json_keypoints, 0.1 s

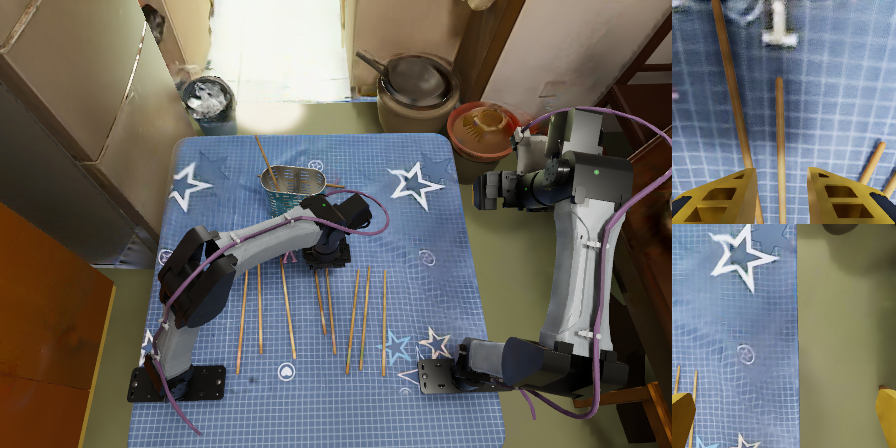R 274 -355 302, 46 0 -89, -2 -100 0, 93. L 252 -15 53, 7 -1 -100, 7 -100 1, 23. Camera -110 -19 920, 47 -2 -88, -3 -100 1
{"right": {"points": [218.7, -354.8, 408.1, 275.1, -298.8, 301.9, 273.4, -411.7, 301.5]}, "left": {"points": [243.1, -13.9, 172.4, 253.3, -36.7, 53.0, 250.3, 6.6, 52.4]}}

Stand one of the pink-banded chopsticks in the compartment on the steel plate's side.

{"right": {"points": [218.7, -354.7, 408.1, 275.1, -298.7, 302.0, 273.5, -411.7, 301.6]}, "left": {"points": [244.6, -15.3, 146.2, 255.9, -39.2, 27.1, 252.4, 4.9, 26.2]}}
